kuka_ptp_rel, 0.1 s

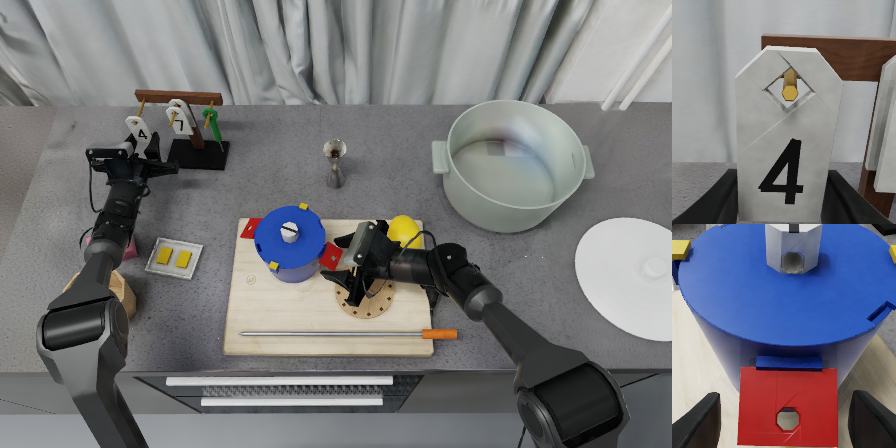R joints 22 101 -65 81 40 -106, 364 10 90, 31 81 -50, 93 -36 1, 62. L joints 15 124 -86 31 -34 -26, 618 391 116, 100 -3 -8, -3 -100 -1, 36. Camera 3 -2 870, 48 1 -87, 0 -100 -1

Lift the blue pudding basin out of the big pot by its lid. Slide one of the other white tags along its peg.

R: GRIP(62.3)
L: PTP_REL {A1 -0.05, A2 0.35, A3 -0.53, A4 0.04, A5 0.18, A6 -0.11}
L: GRIP(31.4)
